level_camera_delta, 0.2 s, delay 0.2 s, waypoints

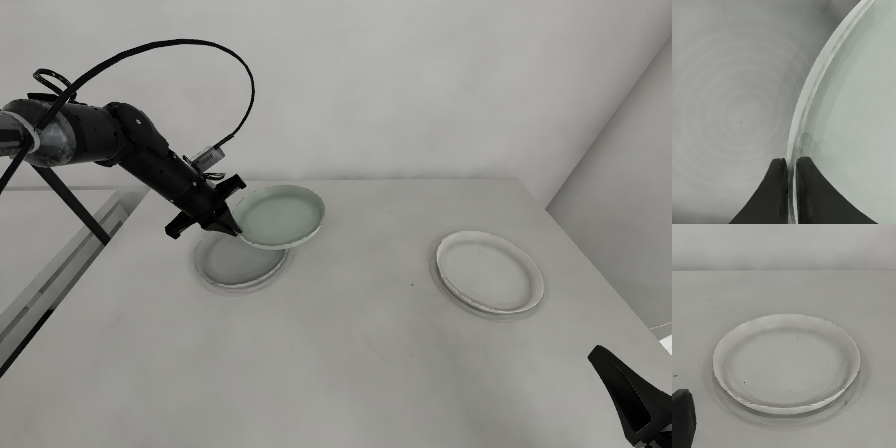R 304 274 91, -7 23 97, 100 2 7, 88. L -191 351 348, 34 92 18, 78 -38 49, 3. Camera 430, 0 70 71, 100 0 0

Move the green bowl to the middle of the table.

L608518460502521498497
